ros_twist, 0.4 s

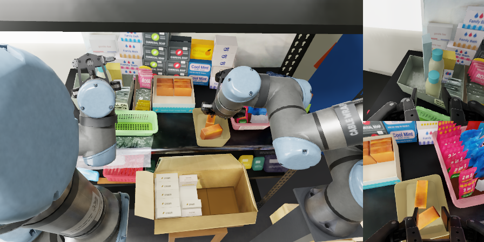R 320 -96 119, 45 -10 -89, -24 -97 -1, 44. L 414 311 183, 77 22 -60, 24 -97 -3, 47. Camera -175 125 725, 62 -11 -78, -11 -99 6

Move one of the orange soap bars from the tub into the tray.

right_twist: {linear: {x: 0.011, y: 0.013, z: -0.011}, angular: {x: -0.03, y: -0.04, z: -0.05}}
right_gripper: {position: 0.034}
left_twist: {linear: {x: 0.014, y: -0.005, z: -0.005}, angular: {x: 0.00, y: -0.09, z: -0.03}}
left_gripper: {position: 0.046}
